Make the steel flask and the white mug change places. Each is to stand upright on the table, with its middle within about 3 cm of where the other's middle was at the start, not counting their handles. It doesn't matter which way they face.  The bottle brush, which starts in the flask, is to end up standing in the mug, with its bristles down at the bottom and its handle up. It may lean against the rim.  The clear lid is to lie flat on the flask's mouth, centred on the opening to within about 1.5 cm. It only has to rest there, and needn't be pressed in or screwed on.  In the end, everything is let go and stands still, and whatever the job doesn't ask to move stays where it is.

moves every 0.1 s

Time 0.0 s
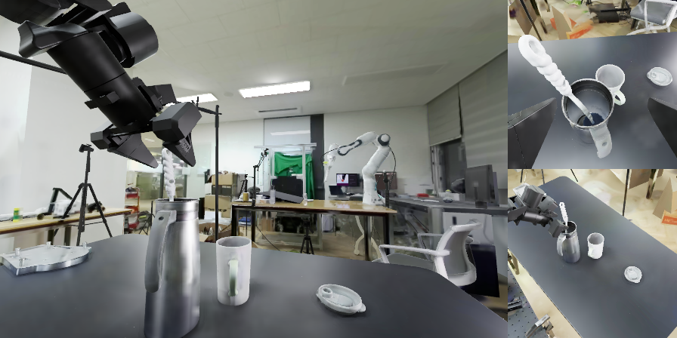C495 R463492338532564570591499460086

R500505500500498500500
R498518501499493500500
R496534501499488500500
R494540499500485500500
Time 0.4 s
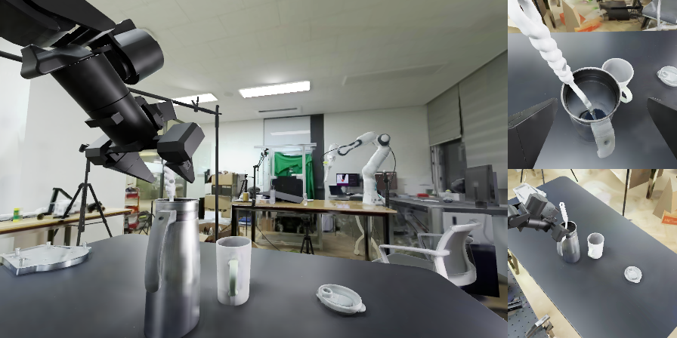C495 R462501338524565572595499470085

R494537497501486501500
R495525498501491500500
R497511499501496500500
hold
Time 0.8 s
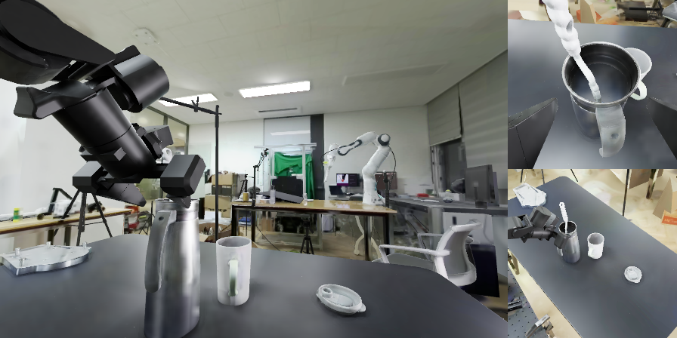C495 R460510337515564575598500480085

hold
hold
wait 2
R501502505
R501506510
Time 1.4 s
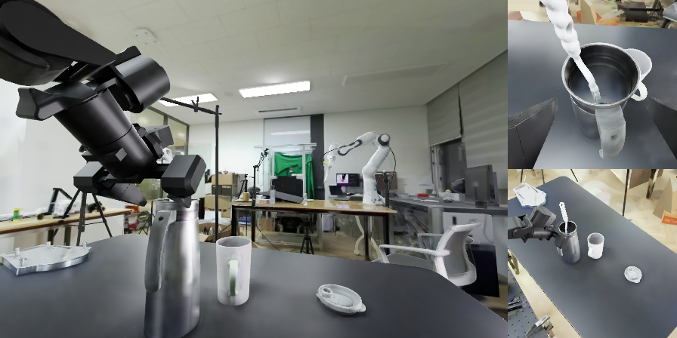C495 R460510338515564575598500481085

R502508513
R501505509
R502501509
R502500511
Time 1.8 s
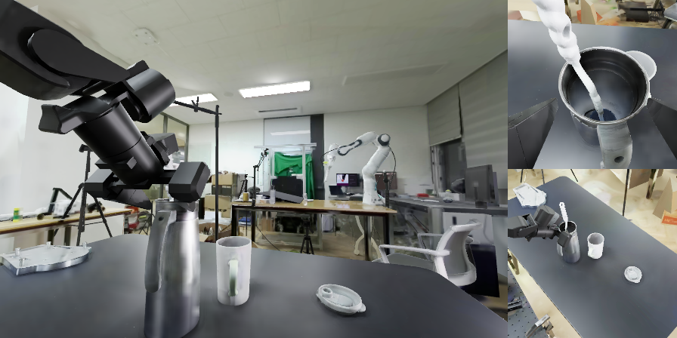C495 R461512342515564575598500481085

R503499512
R502500511
R502499510
R502500509
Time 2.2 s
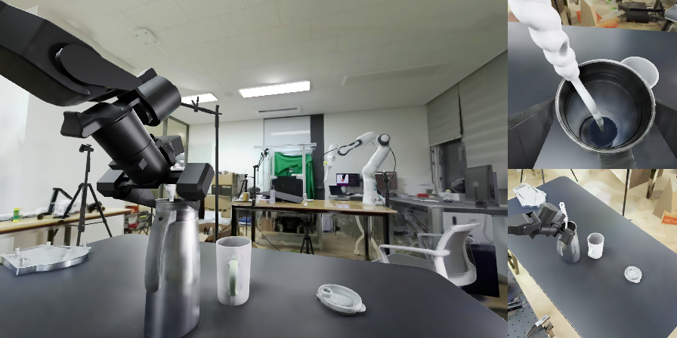C495 R462512347515564575598500481085

R502500508
R501500506
R501500503500500500476
R501500501499500500476
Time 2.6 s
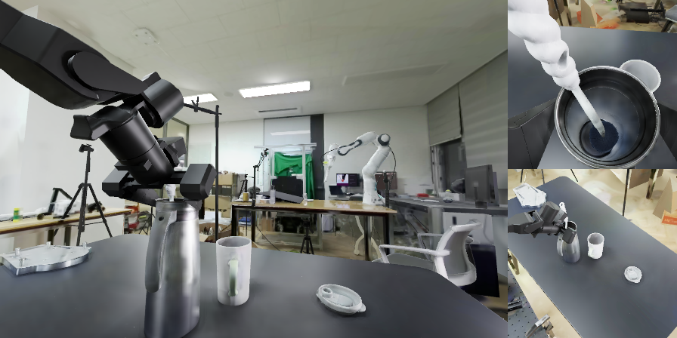C495 R462512348515564575598500481079

R500499500500500500483
R500500500500500500484
R500500500500500500484
R501500500500500500484
R500494500
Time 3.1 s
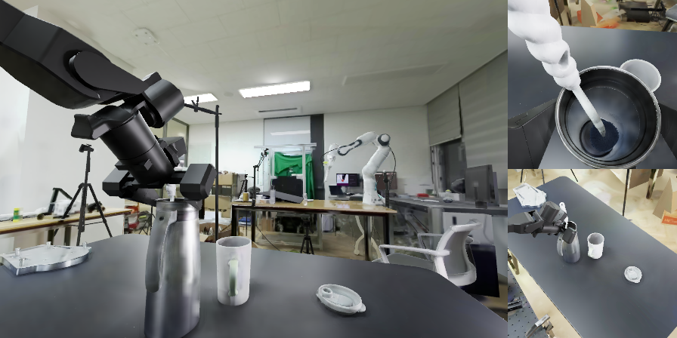C495 R462512348514565575598500481079

R500488500
R500484500
R500481501
R500485501
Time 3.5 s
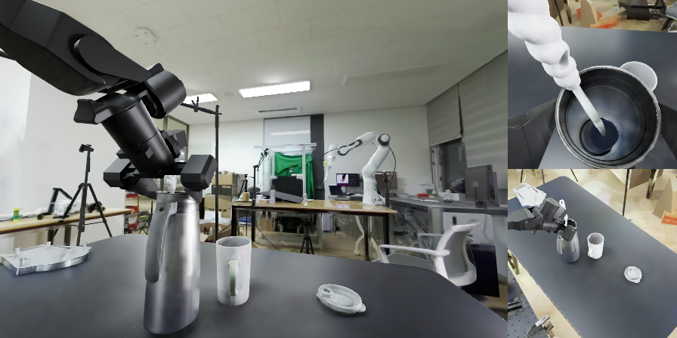C495 R462508348514566574598501481079

R500491500
R500495500
R501496501
R501495501
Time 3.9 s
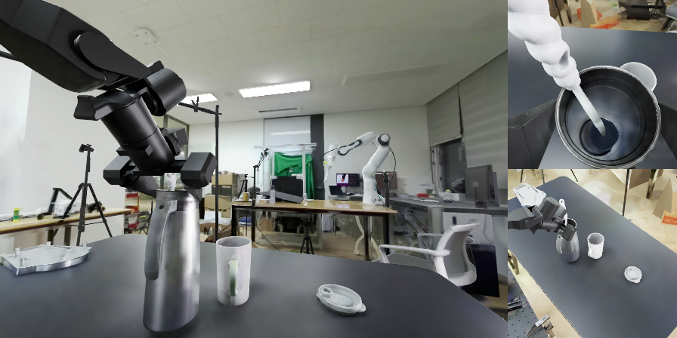C495 R462507348514566574598501481079

R500495501
R500496501
hold
hold
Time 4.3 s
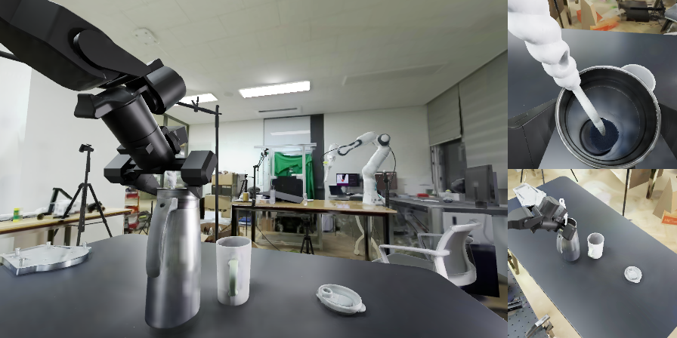C495 R462506348514565574598500481079

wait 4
R493500507500498500490
R474497527500492500490
R448495550500485500490
R424496563501481500490
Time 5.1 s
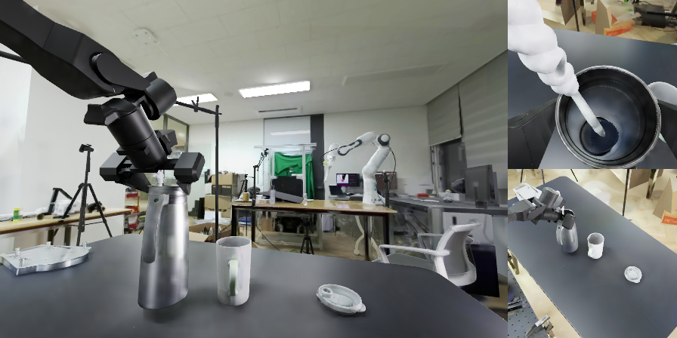C495 R448505362504565576600500495079

R411499560501480500490
R416501547500482500490
R442501527500488500490
R477502510500496500490
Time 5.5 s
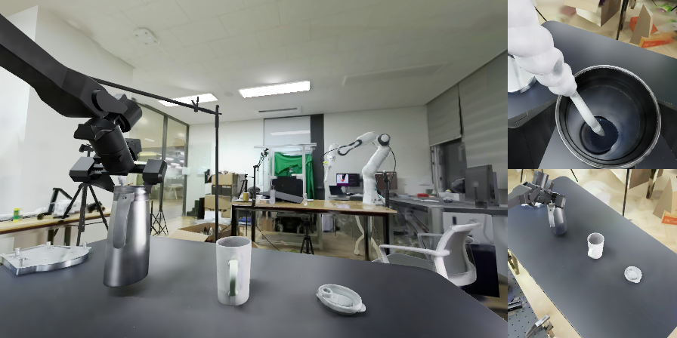C495 R419506378487565575599501517079

R497501502
R502500500
hold
hold
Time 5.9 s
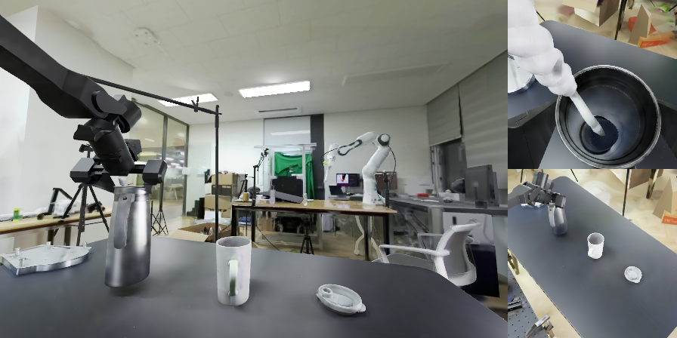C495 R420506378488565575599500516079

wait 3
R501506500
R501512500
R500516500
R499515500
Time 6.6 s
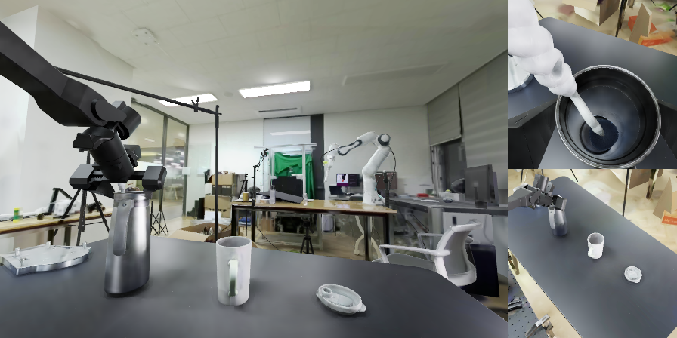C495 R420510378488565575599500516079

R500511501
R500505501500500500514
R500502500500500500508
R500502499499500500507
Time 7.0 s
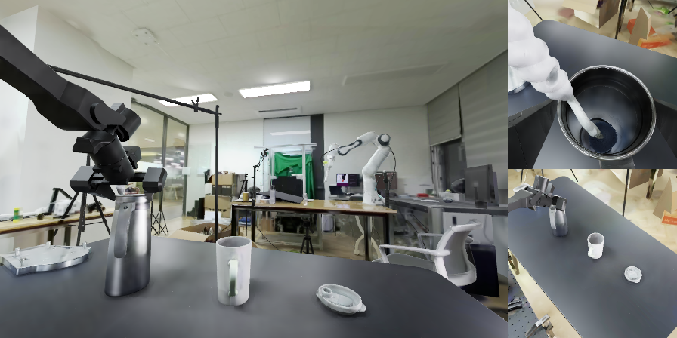C495 R420510379488563577599500516086

R500504499
R500507499
R500504500
R501502495
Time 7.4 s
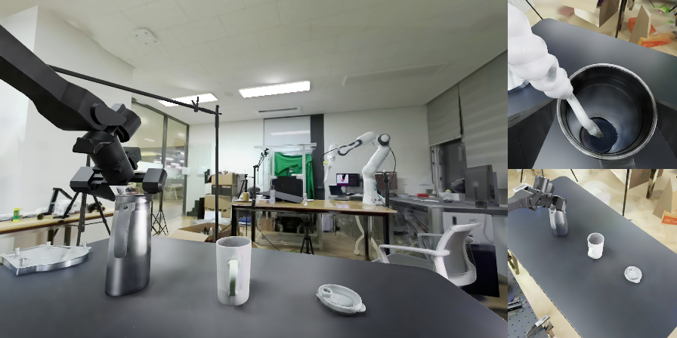C495 R420511378488564576599500516086

R501502491
R502501489
R502501490
R501500491
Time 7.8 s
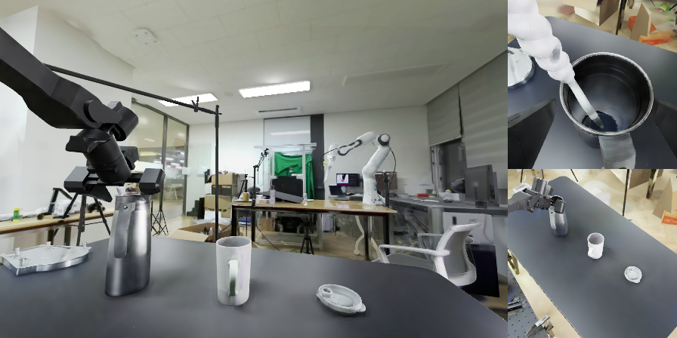C495 R420511375488564576599500516086

R501500492
R501500493
R501500494
R501500494
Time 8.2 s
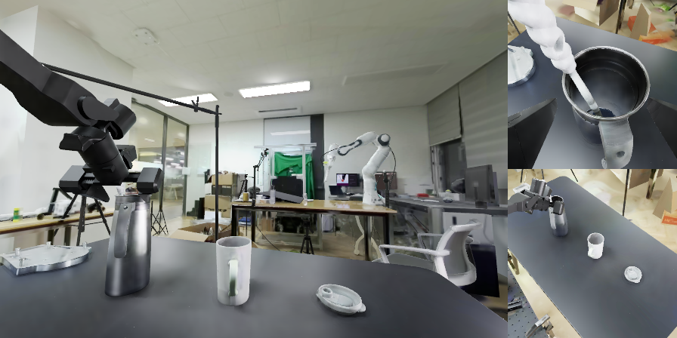C495 R421511372488564576599500516086

R500500495
R501501495
R501500496
R501494498
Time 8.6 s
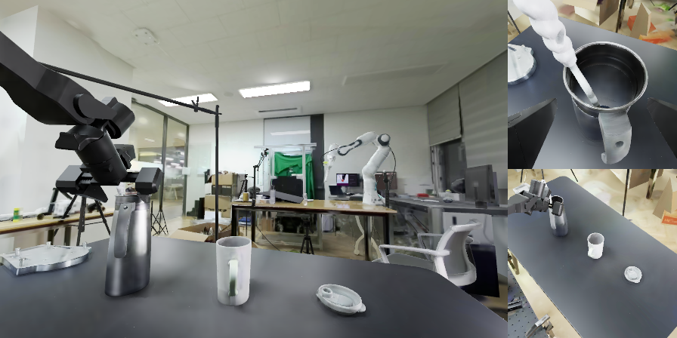C495 R421511370488564576599500516086

R500488499
R500488500
R500495500
hold
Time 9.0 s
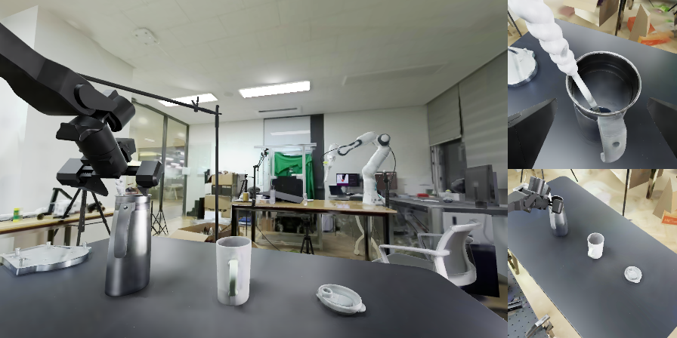C495 R421507370488564576599500516086

hold
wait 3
R510486501504502500500
R529459503511506500500
R534450502513507500500
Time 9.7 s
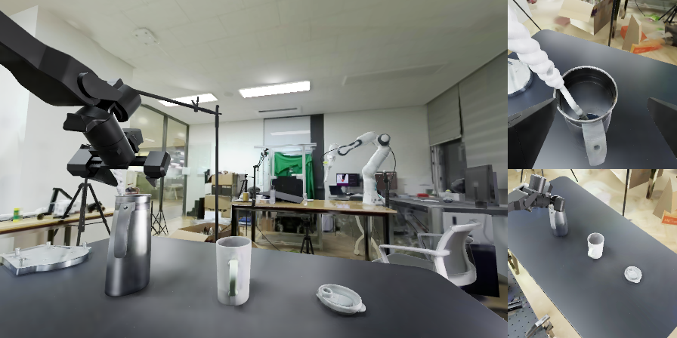C495 R428498371492557581599499511086

R519470501508504500500
R503494500
hold
hold
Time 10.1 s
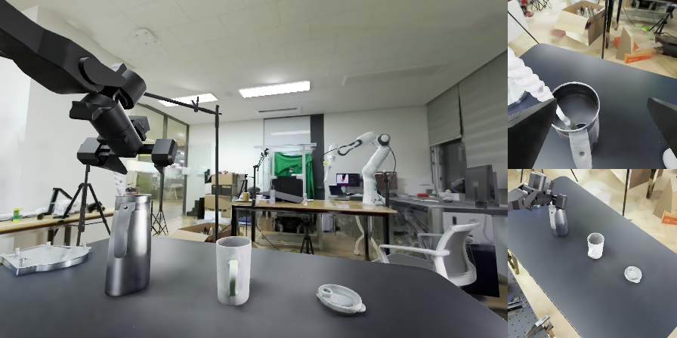C495 R431494371494554584600499509086

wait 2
R514509505499504499500
R549533515495515499500
R592563520491527499500
R616580511488533498500
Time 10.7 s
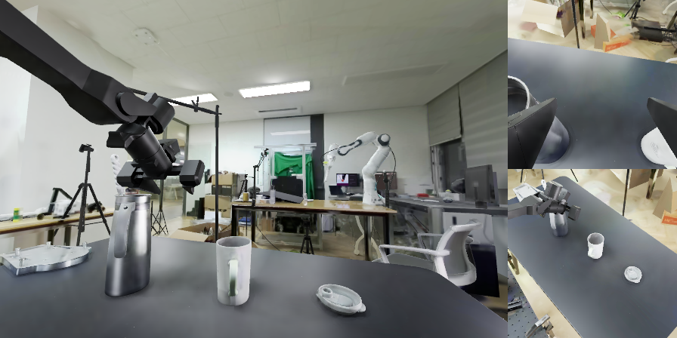C495 R455511376514561578599497485086

R610578497489531498500
R575554490493521499500
R531523494497509500500
R505504499
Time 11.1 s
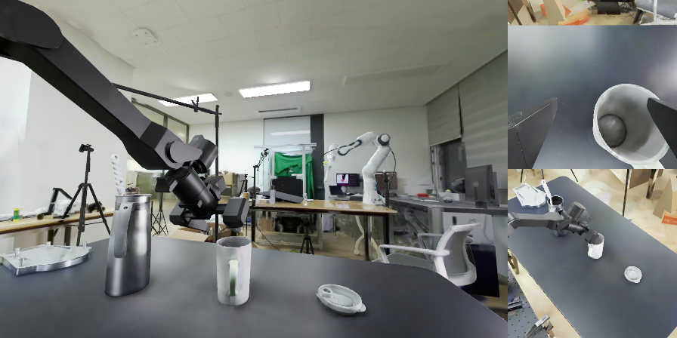C495 R481529373533567566592493461086

hold
hold
hold
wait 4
R501506501500500500460
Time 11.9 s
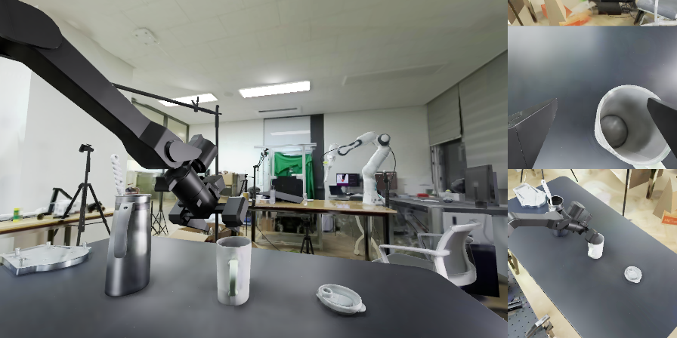C495 R480529374533567567592493461079

R502511501500500500460
R501513501500500500465
R501510501500500500486
R501509501500500500506
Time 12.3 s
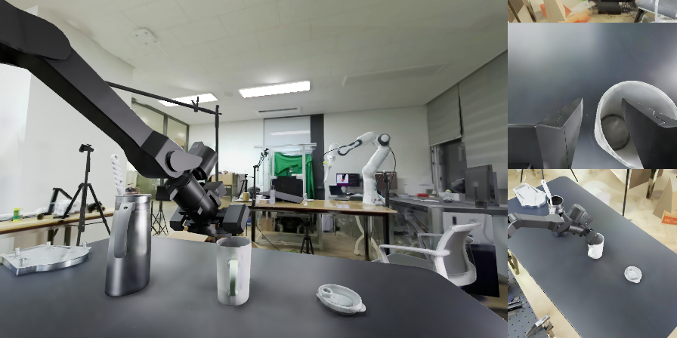C495 R481533374533567567592493461037

R500509500
R500509499
R500509500
R500506500
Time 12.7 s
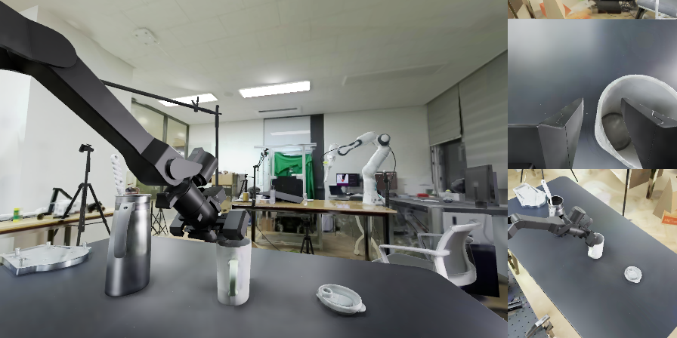C495 R481536374533567567592493461036

R500504500500500500464
R500501500500500500464
R500501500500500500479
R500500500500500500492
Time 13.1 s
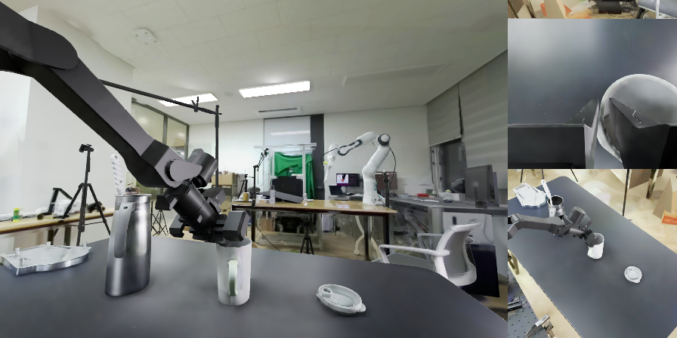C495 R481536374533566567592493461008

R499501500500500500492
R500500500500500500492
R500495499
R499488500
R500484500
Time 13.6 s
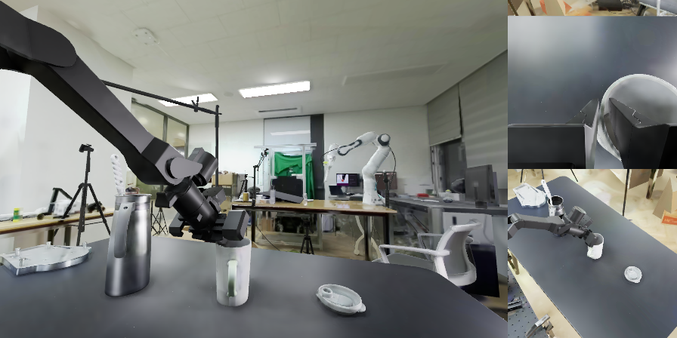C495 R481536374533568566592493461008

R500481501
R500487501
R500494501
R501497500
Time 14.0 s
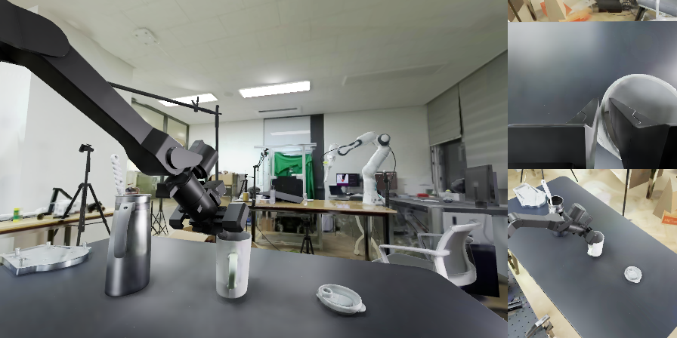C495 R481532374533568566592494461008

R501497500
R501496501
R501496501
R501497501
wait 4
R493499496
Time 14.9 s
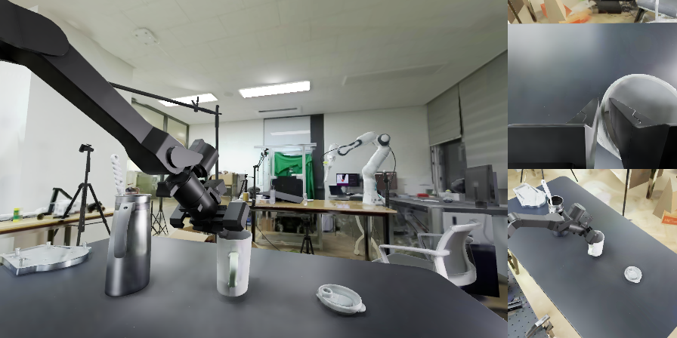C495 R481531374533567566592493461008

R475498485500498500492
R457498472499497500492
R446501460499496501492
R447505456500497500492
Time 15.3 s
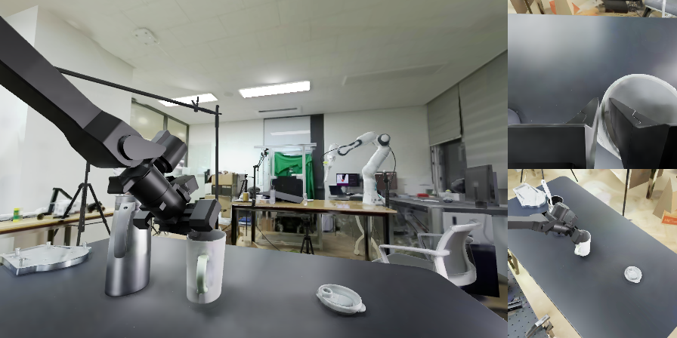C495 R466530364530567568593493465008

R457508459500497500492
R474508472
R491503488
R498501497
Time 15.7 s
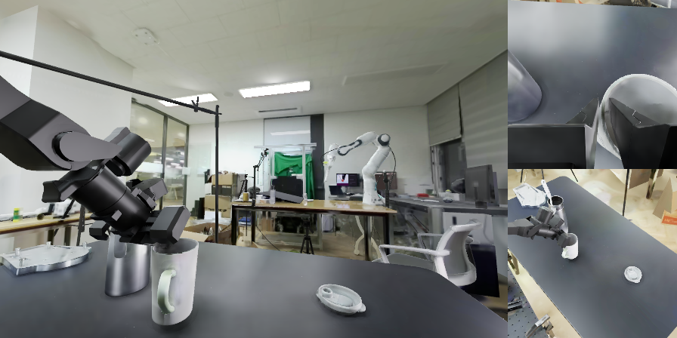C495 R454532353528567568594493467008

hold
hold
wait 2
R500506500
R501511500
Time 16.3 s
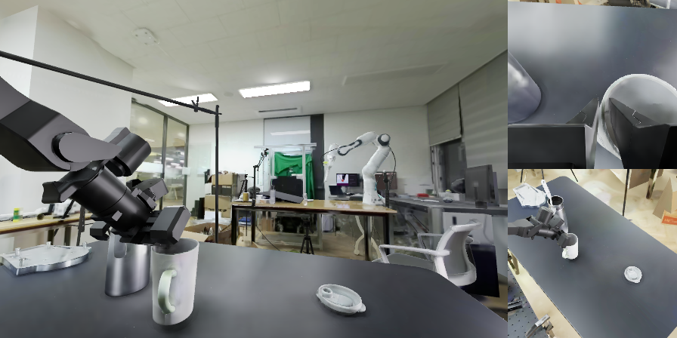C495 R454532353529567569594493467008

R500515500
R500513500
R500511500
R500508499
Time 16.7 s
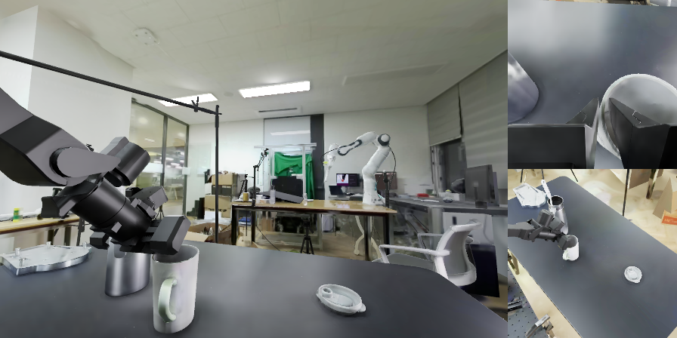C495 R454536353529566570594493467008

R500506499499500501524
R500505498498500501524
R500505498498500500521
R499503499
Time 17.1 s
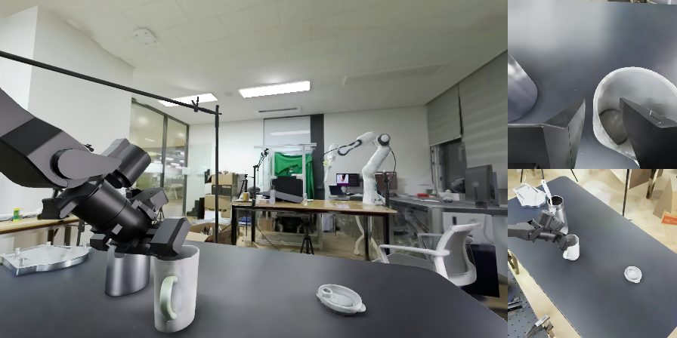C495 R454536353529566569594493467032

R499503499
R500502499
hold
R500495499500500500540
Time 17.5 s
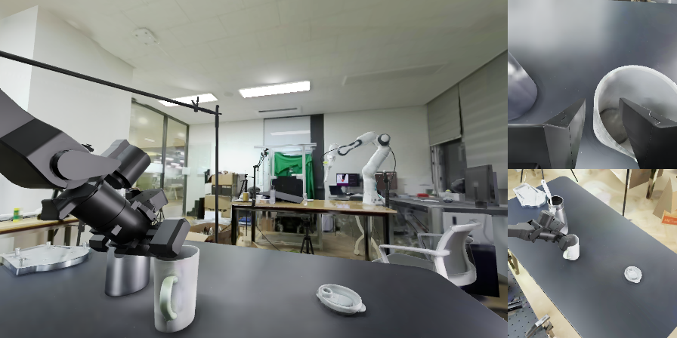C495 R454537353529567569594493467032

R499489498500500500540
R499484499500500500540
R500484499500500500519
R499485498
